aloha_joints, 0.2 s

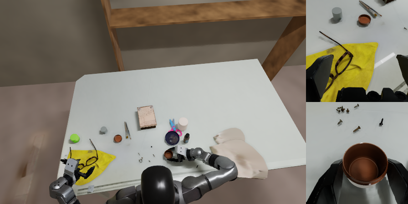R joints -63 -86 94 -18 61 -21 27, 219 -77 23, 18 87 -46, 98 -19 3, 49. L joints 41 69 85 -4 -38 48 -86, 163 344 152, 71 -41 -57, -48 -88 4, 81. Camera -106 13 1050, 56 -2 -83, -7 -100 -2
[0.708, 1.200, 1.478, -0.063, -0.666, 0.840, -1.497, 1.00, -1.108, -1.500, 1.649, -0.311, 1.062, -0.370, 0.474, 0.60]

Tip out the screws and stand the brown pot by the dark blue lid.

[0.708, 1.200, 1.478, -0.063, -0.666, 0.840, -1.497, 1.00, -1.090, -1.501, 1.659, -0.311, 1.055, -0.384, 0.472, 0.46]
